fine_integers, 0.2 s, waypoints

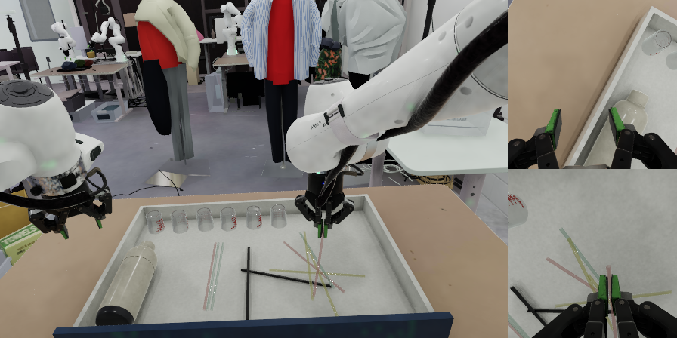R 535 -170 71, 0 1 -100, -26 -96 -1, 3. L 469 341 158, 37 20 -91, 49 -87 0, 55. Camera -97 -48 556, 89 4 -45, 1 -100 -7
53525,-17017,7135,-31063,4177,12,331,46867,34126,15782,-28745,-7465,-6361,5454

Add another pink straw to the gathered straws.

53689,-15884,7027,-31116,3970,11,48,46868,34130,15781,-28745,-7468,-6367,5458
